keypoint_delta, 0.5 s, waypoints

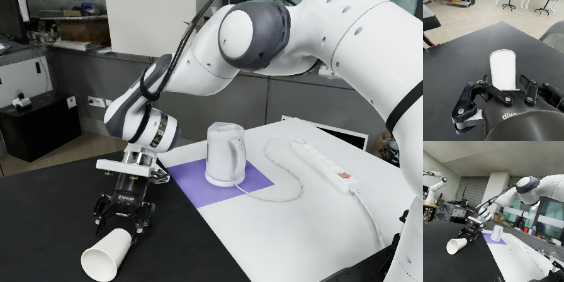R -231 587 629, -20 65 -73, -97 -2 25, 88. Camera 650, 0 45 89, 100 0 0

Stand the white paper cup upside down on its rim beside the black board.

R497533496500471479492476484
